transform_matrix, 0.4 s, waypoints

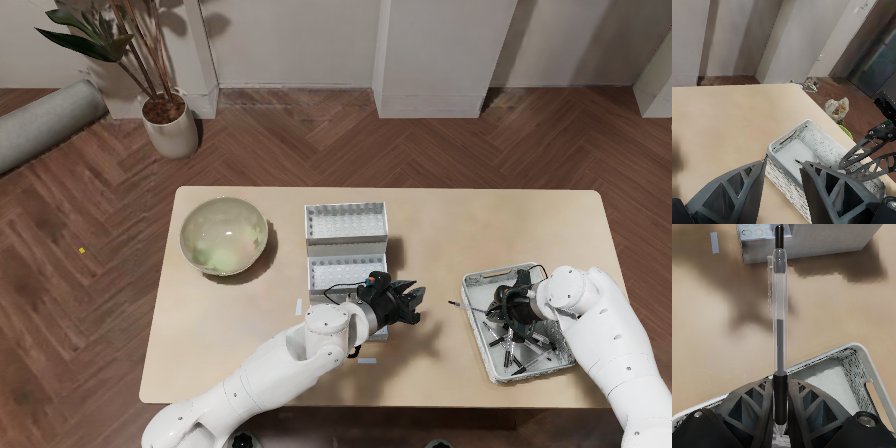R 512 -307 171, 19 38 -91, 98 -14 15, 9. L 523 -133 255, 59 -69 -42, -55 -73 42, 23. Camera 68 8 1300, 50 2 -87, 6 -100 0
right matrix: 0.069 0.980 0.189 0.512 0.915 -0.138 0.380 -0.307 0.398 0.147 -0.906 0.171; gripper: 0.009
left matrix: 0.591 -0.546 0.594 0.523 0.017 -0.727 -0.686 -0.133 0.807 0.415 -0.420 0.255; gripper: 0.023

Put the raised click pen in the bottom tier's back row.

right matrix: 0.195 0.945 0.264 0.518 0.816 -0.305 0.491 -0.273 0.545 0.120 -0.830 0.174; gripper: 0.000
left matrix: 0.648 -0.489 0.583 0.526 0.107 -0.700 -0.706 -0.145 0.754 0.520 -0.402 0.257; gripper: 0.024
